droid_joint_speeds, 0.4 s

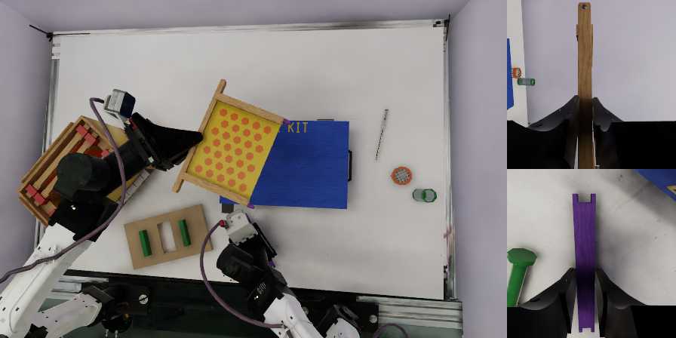R joints 56 80 39 -21 12 21, 179 -88 20, 42 25 -87, 52 -85 0, 20. L joints -26 95 75 16 26 -90, 410 -12 341, 61 -79 -7, 6 -4 100, 14. Camera 327 -194 896, 5 13 -99, 4 -99 -13

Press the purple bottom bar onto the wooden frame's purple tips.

[0.00, -0.10, 0.18, -0.26, 0.00, 0.00, 1.00, 0.00, 0.00, 0.00, 0.00, 0.00, 0.00, 1.00]
